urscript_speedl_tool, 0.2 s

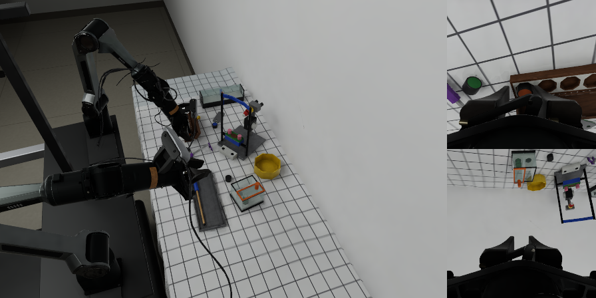R -50 546 464, 75 43 51, -52 -9 85, 23. L -135 807 857, 37 93 2, -5 0 100, 31. Camera 836, 0 72 69, 100 0 0

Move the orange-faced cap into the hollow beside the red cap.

speedl(in_tool([0.000, 0.000, 0.000, 0.00, 0.00, 0.00]), a=5) # right
rq_move(194) # right
speedl(in_tool([0.001, -0.010, -0.002, 0.01, -0.01, 0.04]), a=5) # left
rq_move(172) # left
